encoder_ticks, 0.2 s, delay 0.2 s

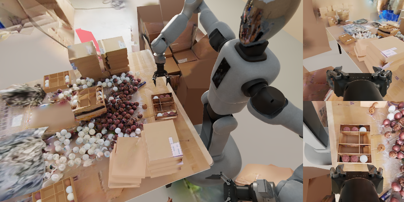R joints 64 11 -130 114 27 -14 -51, 306 -307 120, 0 35 -94, 100 -1 0, 79. L joints 143 -53 -114 -122 -52 35 51, 297 462 334, 75 -29 -59, -37 -93 -2, 102. Camera 528 584 1138, -10 -60 -80, -99 17 -1
2780,2174,569,3341,2353,1889,1470,79,3674,1440,752,654,1458,2444,2634,102

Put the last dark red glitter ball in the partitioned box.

done
